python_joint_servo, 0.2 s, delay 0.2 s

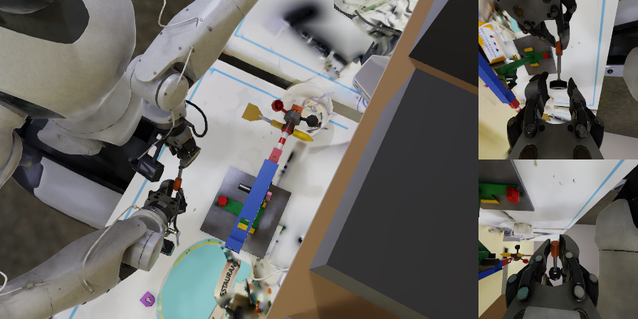R joints 31 -34 -60 -121 146 24 -5, 264 -111 156, -8 64 -76, -99 -11 0, 15. L joints -13 -73 12 -123 15 8 -69, 256 -42 237, 19 -22 -96, -96 16 -23, 35. Camera 508 -254 1199, -13 26 -96, 90 44 0
right.servo_j([0.539, -0.599, -1.039, -2.109, 2.550, 0.419, -0.094])
right.gripper.move(0.015)
left.servo_j([-0.234, -1.277, 0.201, -2.150, 0.263, 0.144, -1.198])
left.gripper.move(0.035)

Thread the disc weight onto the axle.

right.gripper.move(0.000)
left.servo_j([-0.250, -1.311, 0.236, -2.126, 0.254, 0.160, -1.164])
left.gripper.move(0.000)
